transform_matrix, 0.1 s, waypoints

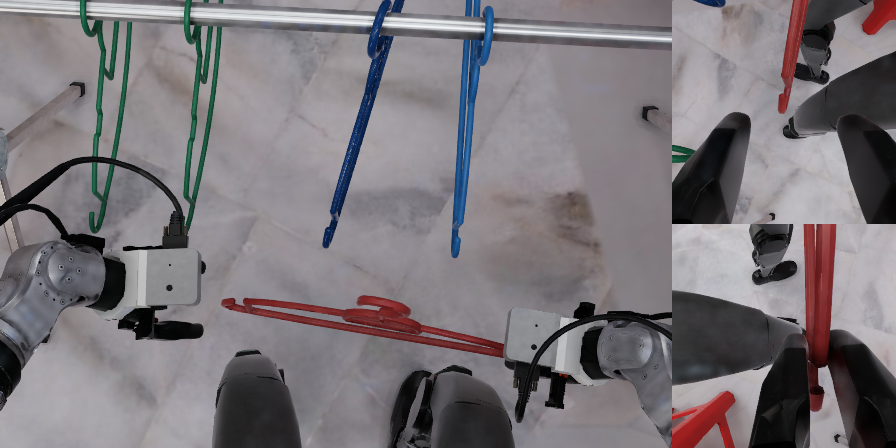R 168 -157 711, 5 57 -82, 99 -13 -3, 7. L 204 171 760, 1 -60 -80, -100 -4 2, 49. Camera 92 26 1706, 20 1 -98, 5 -100 0
right matrix: 0.121 0.992 0.047 0.168 0.811 -0.126 0.571 -0.157 0.572 -0.031 -0.820 0.711; gripper: 0.007
left matrix: 0.047 -0.999 0.006 0.204 -0.796 -0.041 -0.603 0.171 0.603 0.024 -0.798 0.760; gripper: 0.049

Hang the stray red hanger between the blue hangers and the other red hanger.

right matrix: 0.220 0.971 0.093 0.161 0.813 -0.235 0.532 -0.178 0.539 -0.041 -0.842 0.698; gripper: 0.000
left matrix: 0.050 -0.999 -0.001 0.202 -0.799 -0.040 -0.600 0.184 0.600 0.031 -0.800 0.776
